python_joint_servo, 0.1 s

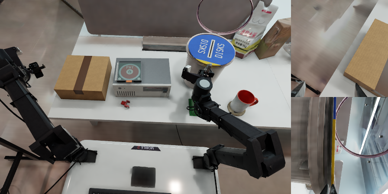R joints 25 68 34 36 42 -90, 376 -262 268, 95 -30 -1, 1 -1 100, 0. L joints 45 67 80 -54 12 10, 255 511 306, 64 38 -67, 51 -86 0, 56. Camera -186 -9 864, 54 3 -84, 6 -100 1
right.servo_j([0.442, 1.193, 0.598, 0.623, 0.736, -1.574])
right.gripper.move(0.000)
left.servo_j([0.788, 1.163, 1.397, -0.951, 0.216, 0.171])
left.gripper.move(0.056)

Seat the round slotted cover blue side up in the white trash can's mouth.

right.servo_j([0.442, 1.189, 0.607, 0.600, 0.736, -1.570])
right.gripper.move(0.014)
